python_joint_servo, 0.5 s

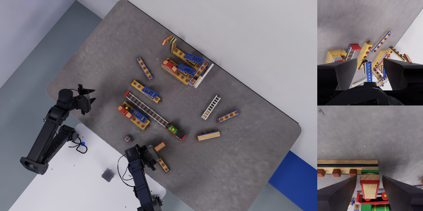R joints 59 89 45 -39 31 75, 204 -122 43, 48 -15 -86, 29 96 0, 44. L joints 15 47 40 -37 24 76, 265 311 182, 73 -20 -66, 67 43 61, 45. Camera 296 -116 1526, 10 9 -99, 61 -79 -1
right.servo_j([1.034, 1.549, 0.789, -0.688, 0.543, 1.315])
right.gripper.move(0.044)
left.servo_j([0.257, 0.826, 0.698, -0.646, 0.410, 1.326])
left.gripper.move(0.045)

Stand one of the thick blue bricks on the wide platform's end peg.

right.servo_j([1.042, 1.537, 0.789, -0.695, 0.557, 1.318])
right.gripper.move(0.045)
